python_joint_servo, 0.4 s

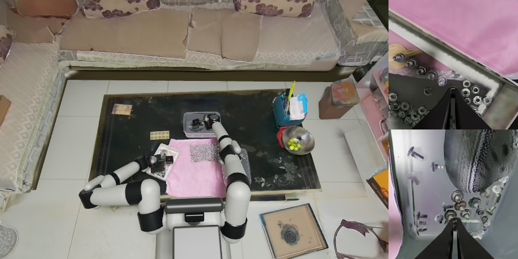R joints -48 -1 -32 -33 -50 8 -64, 612 -132 37, 13 0 -99, 99 10 13, 4. L joints -29 70 -58 -122 3 30 -43, 341 168 31, 2 -34 -94, -100 -7 0, 5. Camera -140 14 1345, 49 -3 -87, -5 -100 1
right.servo_j([-0.841, -0.009, -0.557, -0.570, -0.873, 0.138, -1.117])
right.gripper.move(0.004)
left.servo_j([-0.506, 1.213, -1.016, -2.124, 0.058, 0.524, -0.751])
left.gripper.move(0.005)

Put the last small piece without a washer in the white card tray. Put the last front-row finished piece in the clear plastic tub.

right.servo_j([-0.844, -0.012, -0.593, -0.571, -0.849, 0.159, -1.099])
right.gripper.move(0.020)
left.servo_j([-0.502, 1.211, -1.013, -2.115, 0.054, 0.509, -0.742])
left.gripper.move(0.017)
